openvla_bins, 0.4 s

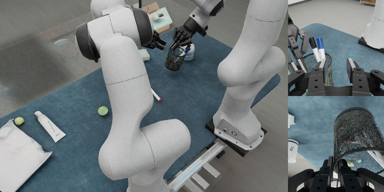R 151 -253 1323, -66 70 27, 52 68 -52, 7. L 82 -242 1224, 88 44 20, -21 72 -66, 31. Camera 963, 0 -68 -74

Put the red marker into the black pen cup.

128 128 128 128 128 128 0 121 164 116 157 117 175 92
